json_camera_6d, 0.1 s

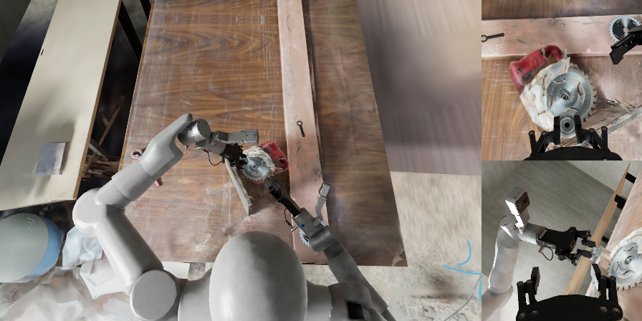R 101 75 943, -67 -74 3, 23 -17 96, 71. L 8 -5 1009, 58 29 76, 3 92 -38, 20. Camera 1187, 0 -38 -92
{"right": {"position": [0.101, 0.075, 0.943], "rotation": [0.704, -0.649, -0.288, 0.230, -0.175, 0.957], "gripper": 0.071}, "left": {"position": [0.008, -0.005, 1.009], "rotation": [0.817, -0.245, -0.522, 0.033, 0.924, -0.381], "gripper": 0.020}}

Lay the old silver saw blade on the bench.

{"right": {"position": [0.106, 0.089, 0.964], "rotation": [0.779, -0.617, -0.109, 0.142, 0.005, 0.990], "gripper": 0.071}, "left": {"position": [0.008, -0.005, 1.009], "rotation": [0.817, -0.245, -0.521, 0.034, 0.924, -0.381], "gripper": 0.010}}
